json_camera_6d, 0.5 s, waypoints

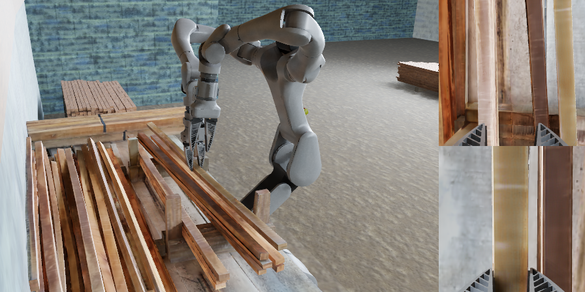R -99 87 1939, 2 94 33, -91 16 -38, 31. L -68 5 1642, -12 95 29, 93 1 38, 46. Base. Camera 908, 0 -94 -34
{"right": {"position": [-0.099, 0.087, 1.939], "rotation": [0.411, 0.294, -0.863, -0.911, 0.158, -0.381], "gripper": 0.031}, "left": {"position": [-0.068, 0.005, 1.642], "rotation": [-0.354, -0.314, 0.881, 0.927, 0.006, 0.375], "gripper": 0.046}, "base": [0.000, 0.000, 0.000]}

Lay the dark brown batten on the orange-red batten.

{"right": {"position": [-0.093, 0.103, 1.947], "rotation": [0.410, 0.295, -0.863, -0.912, 0.167, -0.376], "gripper": 0.000}, "left": {"position": [-0.069, 0.005, 1.642], "rotation": [-0.355, -0.310, 0.882, 0.928, 0.001, 0.374], "gripper": 0.047}, "base": [0.000, 0.000, 0.000]}
